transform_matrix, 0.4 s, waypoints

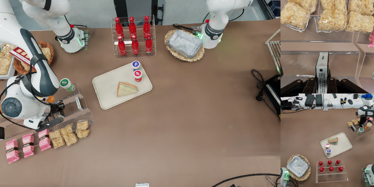R 562 41 131, -24 -10 -97, 39 -92 0, 18. Camera 818 540 949, -38 -3 -92, 4 100 -4
matrix: 0.888 0.393 -0.239 0.562 0.380 -0.920 -0.100 0.041 -0.259 -0.002 -0.966 0.131; gripper: 0.018

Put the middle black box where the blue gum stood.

matrix: 0.887 0.394 -0.239 0.562 0.381 -0.919 -0.099 0.042 -0.259 -0.003 -0.966 0.131
